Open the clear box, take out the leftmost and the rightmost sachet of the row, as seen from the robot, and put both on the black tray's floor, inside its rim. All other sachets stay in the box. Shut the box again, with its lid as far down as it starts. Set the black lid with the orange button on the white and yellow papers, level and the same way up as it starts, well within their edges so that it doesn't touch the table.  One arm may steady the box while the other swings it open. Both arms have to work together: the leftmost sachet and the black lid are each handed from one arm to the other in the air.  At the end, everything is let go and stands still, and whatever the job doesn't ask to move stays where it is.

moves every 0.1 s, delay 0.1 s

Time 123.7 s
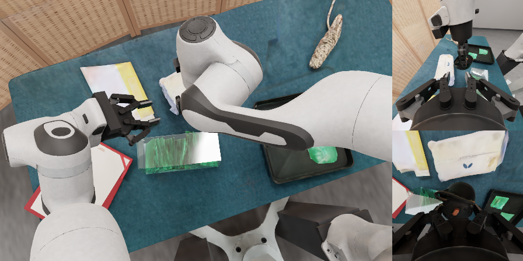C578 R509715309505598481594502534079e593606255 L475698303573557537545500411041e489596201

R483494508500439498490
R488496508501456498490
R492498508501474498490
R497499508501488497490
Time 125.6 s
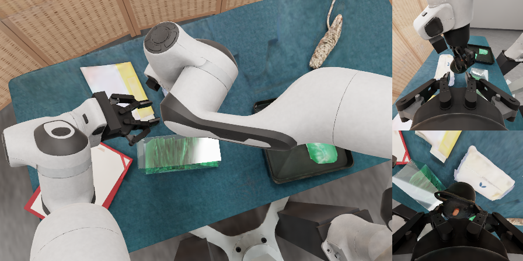C578 R503714311518598489550501586079e588611259 L475698303574557536545500411039e489596201

L520525508509499484495
L522532509509499483500
L520527510507499488500
L516520510505499493500
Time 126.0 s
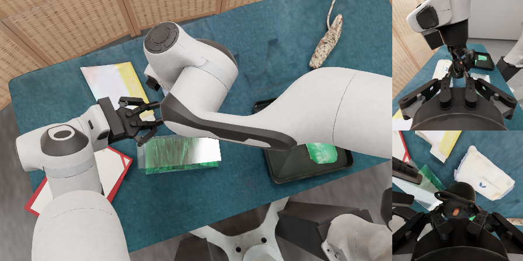C578 R503714311518598489550501586079e588611259 L480702304580545539544499410033e487598206

L514512511503498497500
L513505511503498499500
L512504511502498500500
L512506511
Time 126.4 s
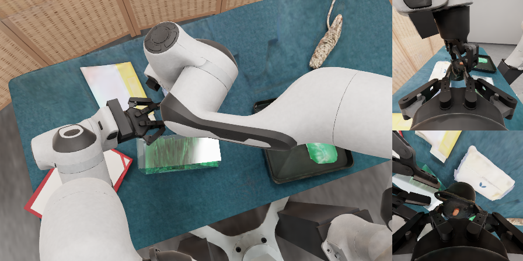C578 R503714312518598489550501586079e588611259 L485707306583539540544498410033e485601211

L509507509502498501500
L505508507501497502500
L502508506501497502500
L501508505501497502500
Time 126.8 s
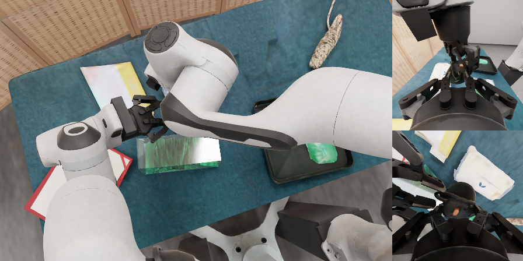C578 R503714312518598489550500586079e588611259 L487707308584538540543498410033e486601212

L501507505501497502466
L501508505501497502466
L502507503501498502469
R500501498 L501505501501499501478
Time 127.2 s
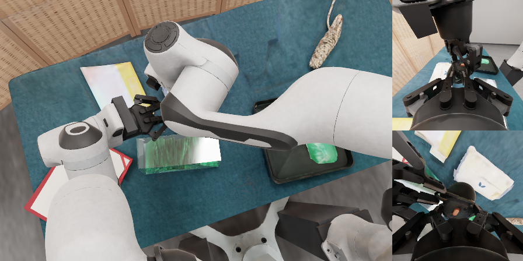C578 R504714312518598489551500586079e588610259 L488708309583538541545499410020e486601212

R498500498 L500504501500499501481
R498499498 L499503501500499501481
R497498498 L499502501500499501481
R497498498 L498502502
R497498498 L498502502
R497498498 L498502502
R497498498 L499502502
R497498498 L499502501
R498498498 L499502501
R498498498 L499502501
R498498498 L499502501
R498498498 L499502501
R498498498 L499502501
R498498498 L500502501
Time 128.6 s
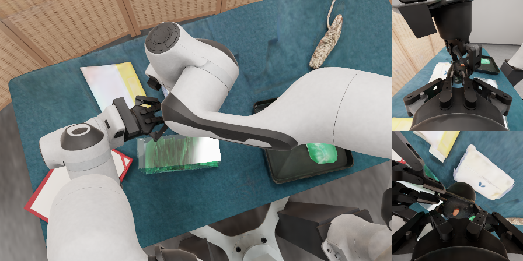C578 R504714312518598489551500586079e588610259 L488709309583538542545499411019e486601212

R498498498 L500502501
R498498498 L500502501
R498498498 L500502501
R498498498500500500514 L500502501
R498498498500500500506 L500502501
R499498498500500500506 L500502501
hold
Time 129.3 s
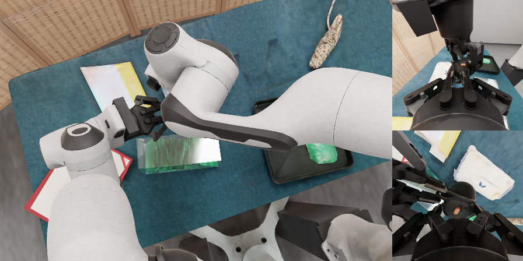C578 R504714312518598489550500586084e588610259 L488709309582538542546500411019e486601212

R504503503 L500497499
R507507505 L499496499
R507509505 L498495499
R506508505 L498495499
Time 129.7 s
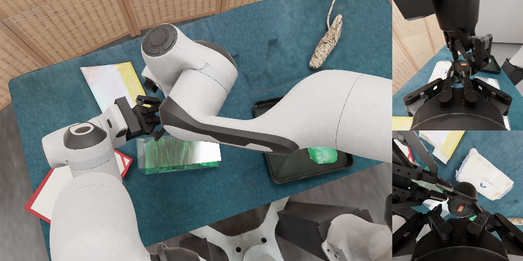C578 R502712310517598490550500587085e588610258 L488710309582540542546500411019e486601213

R502505503 L499495499
R499503502 L500495499
R497501500 L500495499
R497500500 L501495499
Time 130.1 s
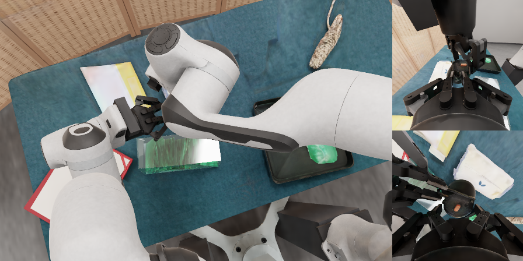C578 R504714311518598490551500586085e588610258 L488710309582539542546500411019e486601213

R497484501 L500496499
R497468501 L500497500
R505455499 L499499500
R514446496
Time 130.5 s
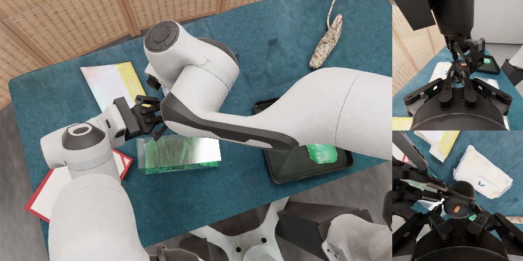C578 R504711312518598489551500586085e589609257 L488709309582539542546500411019e486601212

R537444491
R556445488
R572449485 L475502507500493500490
R582452482 L450504514500485500490
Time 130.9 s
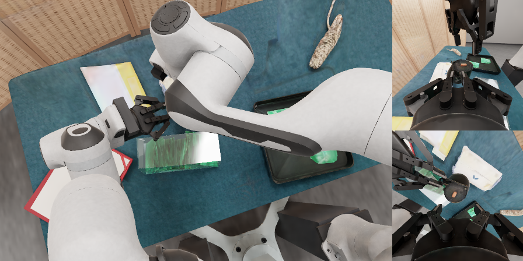C578 R508698312518598489552501585085e593605253 L488709309582538542546500411019e486601212

R564467483 L427505520500477500490
R543481484 L414509524499473500490
R524493487 L414514526498472500490
R512501490 L417517528498473499490
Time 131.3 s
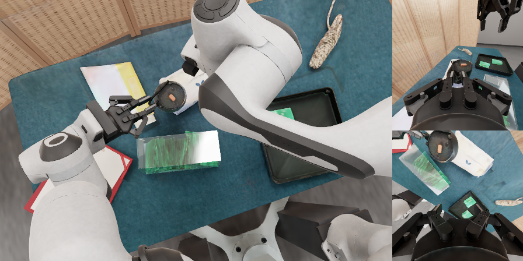C578 R526686309518598489553500585085e603596240 L468708313572537559563502423019e482602212

R507503494 L427525527497477499490
R505502496500497501500 L434532526497481499490
R504500498 L444542523497486500490
R502498500 L451550521497489500490
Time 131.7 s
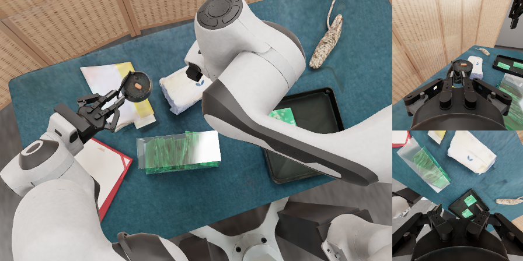C578 R528687307519597488551500586085e604595237 L447711318557536574579501439019e477606216

R502497501 L459559519498493500490
R501497501 L465565517498496501490
L470566515
L474564515
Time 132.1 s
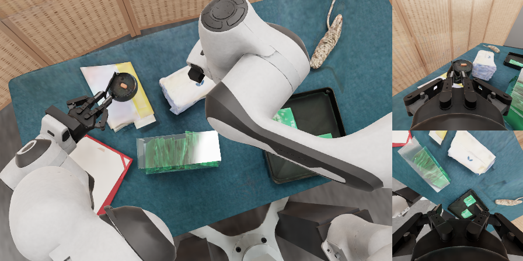C578 R529686307518598490550500587085e605595236 L435724322551538577584499445019e471614224

R499502501 L482552513
R499502501 L489540512
R499501501 L495531510
L498525509
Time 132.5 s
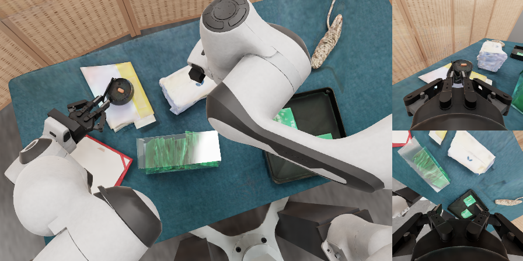C578 R529686307518598490550500587085e605595235 L430738323551539577584498446019e465624230

R498501501 L499518507
R498501500 L499513506
R498501500 L499509505
R498501500 L499507505
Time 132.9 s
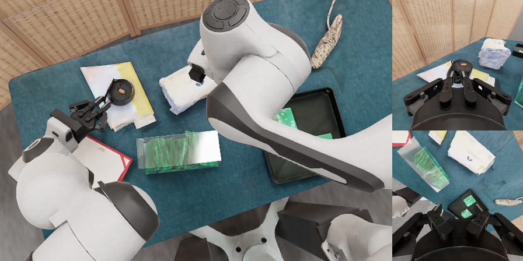C578 R529686307518598490550500587085e605595235 L430742324551539577584498445019e464627232

R498501500 L500506504502500500525
R498501500 L500507504502500500525
R498501500 L501507503501500500525
L500507502501500500518
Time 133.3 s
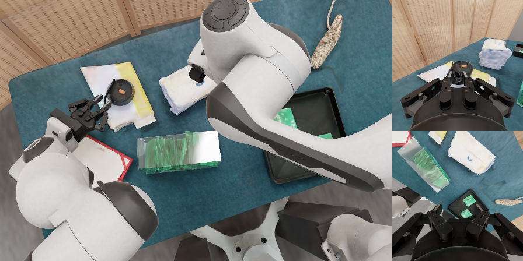C578 R529686307518598490550500587085e605595236 L430742325551538577584499445031e463628232

R498499501 L500505501500500500509
R498499501 L500502500
R498498501
R498499500
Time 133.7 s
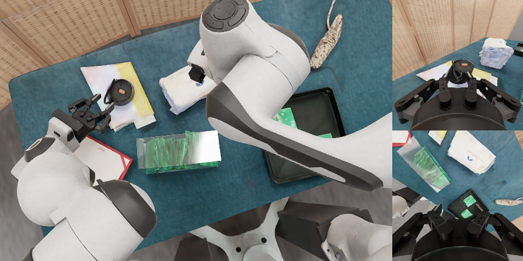C578 R529686307518598489550500587085e605595236 L430744325551538577584499445045e462629233

R499499500
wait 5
L493493488
L486488476
L479475465
L477464456
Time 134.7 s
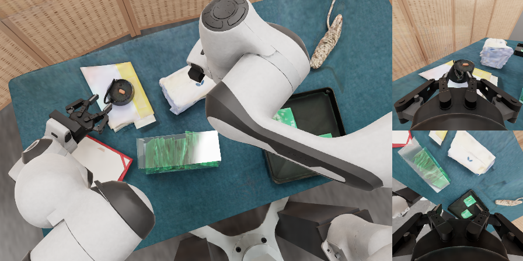C578 R529686307518598490550500587085e605595236 L427743323550537578584500446045e462628231

L478447452
L480435452
L491448465
L500465477
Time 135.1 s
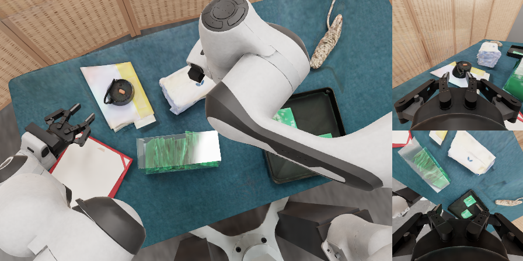C578 R529686307518598490550500587085e605595236 L417730312550537578584502445045e461622224

L508485488497500498500
L512499494497501498500
L511504495497501498500
L509504496497501498500
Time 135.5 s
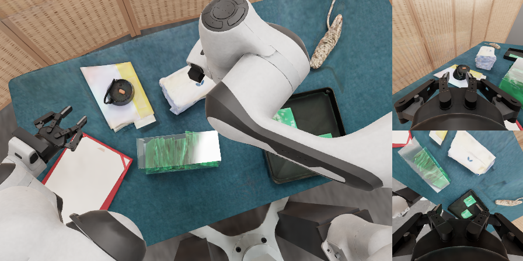C578 R529686307518598490550500587085e605595236 L416723309550537579584502446045e462616220

L506501497497501499500
L503499498
L500497499
L499497499
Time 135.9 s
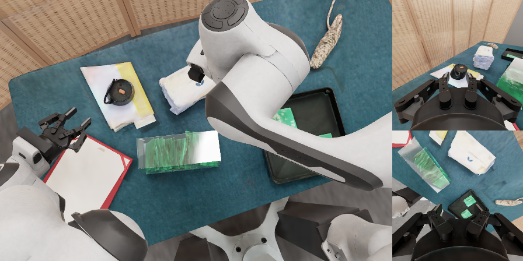C578 R529686307518598490550500587085e605595236 L419724308551537577583499445045e463616220

L498498499
hold
hold
L500502500
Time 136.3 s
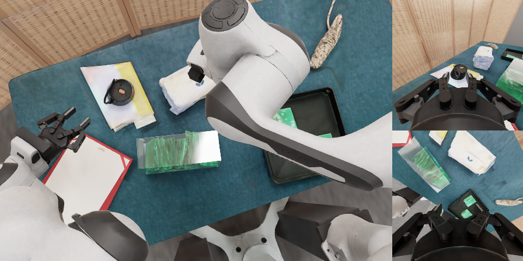C578 R529686307518598489550500587085e605595236 L418723308551538577583499445045e463616220

L500502500
hold
hold
hold
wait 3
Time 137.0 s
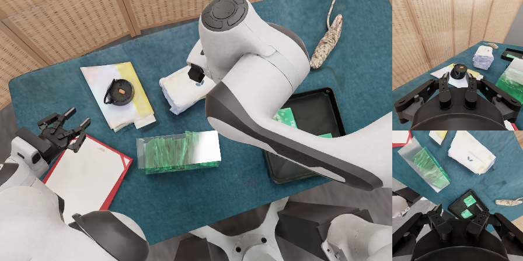C578 R529686307518598489550500587085e605595236 L418724308551538577584499445045e463616220

hold
hold
hold
hold
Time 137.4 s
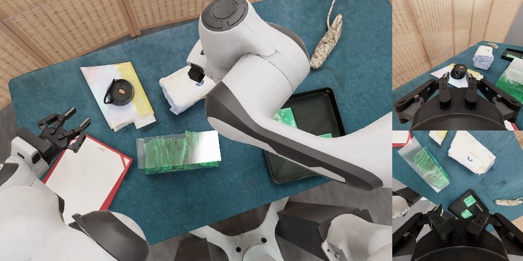C578 R529686307518598489550500587085e605595236 L418724308551538577584499445045e463616220

hold
hold
hold
hold
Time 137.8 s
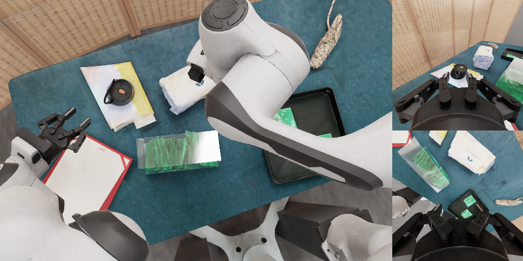C578 R529686307518598489550500587085e605595236 L418724308551538577584499445045e463616220

done
